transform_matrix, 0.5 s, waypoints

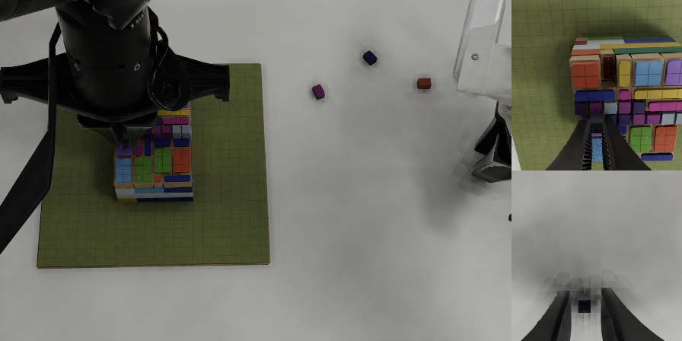R 279 -229 24, 8 26 -96, 95 -31 -1, 17. L 292 80 67, -3 0 -100, 0 -100 0, 6. Camera -22 14 680, 41 -6 -91, -4 -100 4
right matrix: 0.295 0.952 0.077 0.279 0.917 -0.305 0.257 -0.229 0.268 -0.006 -0.963 0.024; gripper: 0.017
left matrix: 1.000 -0.002 -0.026 0.292 -0.002 -1.000 0.003 0.080 -0.026 -0.003 -1.000 0.067; gripper: 0.006

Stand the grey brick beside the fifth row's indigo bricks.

right matrix: 0.300 0.950 0.084 0.277 0.918 -0.311 0.246 -0.231 0.260 0.004 -0.966 0.020; gripper: 0.016
left gripper: 0.002
